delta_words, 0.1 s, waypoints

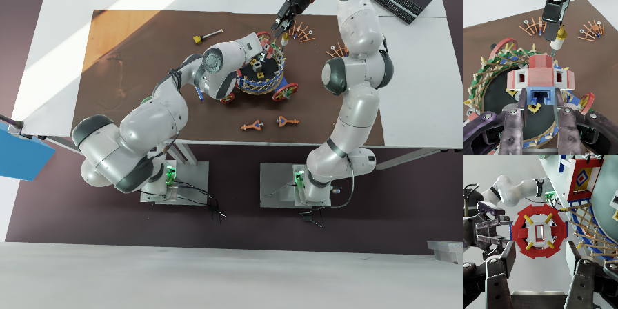R 181 823 739, -64 39 -66, 34 92 21, 60. L 106 815 645, 47 64 61, 85 -14 -51, 31. Camera 1142, 0 97 25, 100 0 0

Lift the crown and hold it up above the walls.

R left 6 down 1 near 6 ccw 1 tipleft 2 close 1 L up 1 tipaway 0 close 31
